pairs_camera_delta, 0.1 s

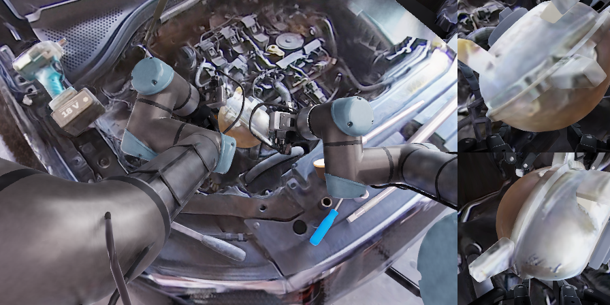R 115 -60 885, -39 3 92, 7 -100 6, 32. L -30 -79 893, 39 23 89, 5 96 -27, 71. Camera 793, 1 -39 -92

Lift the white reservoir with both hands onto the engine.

R: position x=+11 y=-19 z=+3 rotation rx=+0.0 ry=-2.0 rz=-3.4 grip=-1 | L: position x=+18 y=-13 z=-3 rotation rx=+0.5 ry=-0.7 rz=-3.0 grip=-1
